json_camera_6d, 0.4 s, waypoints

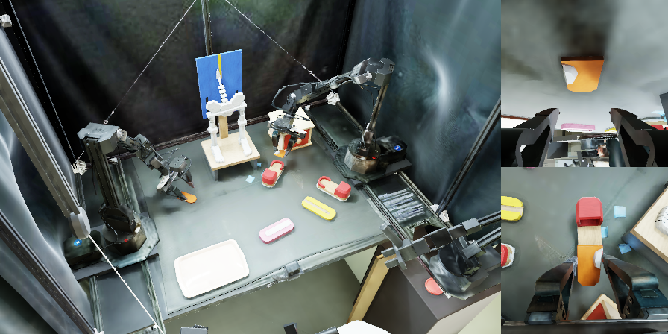R 119 -59 1509, -25 93 26, -89 -33 32, 35. L -233 92 1440, 66 66 35, 37 -69 62, 54. Camera 1153, 0 -68 -73
{"right": {"position": [0.119, -0.059, 1.509], "rotation": [-0.384, 0.151, -0.911, -0.888, -0.331, 0.319], "gripper": 0.035}, "left": {"position": [-0.233, 0.092, 1.440], "rotation": [-0.652, 0.275, 0.706, 0.373, -0.695, 0.615], "gripper": 0.054}}

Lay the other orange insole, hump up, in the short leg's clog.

{"right": {"position": [0.119, -0.058, 1.509], "rotation": [-0.385, 0.151, -0.911, -0.888, -0.328, 0.321], "gripper": 0.022}, "left": {"position": [-0.245, 0.090, 1.447], "rotation": [-0.647, 0.260, 0.717, 0.419, -0.664, 0.619], "gripper": 0.054}}
